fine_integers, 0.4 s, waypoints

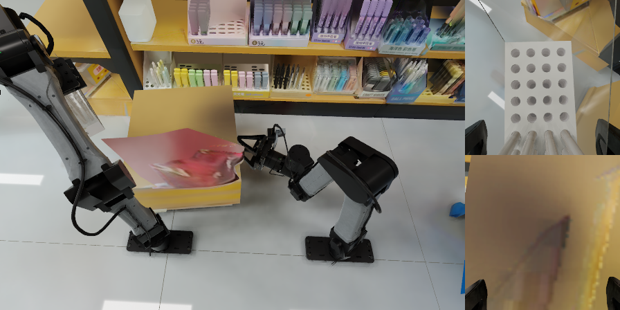R 273 35 158, 42 91 6, 11 1 -99, 84. L 263 477 393, 47 37 -80, 61 -79 0, 76. Camera -166 40 857, 50 3 -87, 5 -100 0
27337,3467,15838,-15082,2518,-4241,8407,26260,47679,39341,-26493,-9086,-8806,7574

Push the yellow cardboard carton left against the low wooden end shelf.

25114,6170,16201,-15133,1676,-3780,8402,26262,47677,39335,-26489,-9084,-8819,6456
